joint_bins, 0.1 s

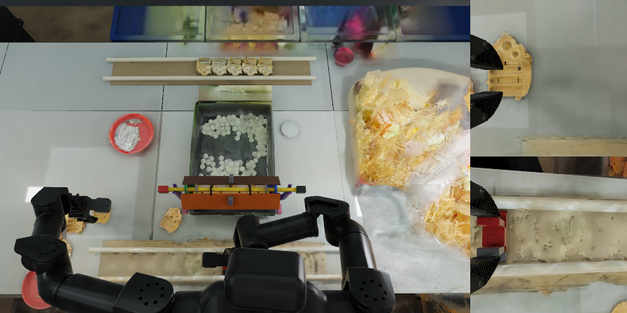R joints -54 -11 102 -110 -83 67 -39, 132 88 51, 0 26 -97, 100 0 0, 48. L joints -58 74 -97 -55 1 -20 -46, 321 619 58, 0 -1 -100, -100 2 0, 28. Camera 74 59 1389, 35 0 -94, 0 -100 0

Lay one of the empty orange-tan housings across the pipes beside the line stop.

128 128 128 128 128 128 128 8 129 127 128 130 128 128 129 66
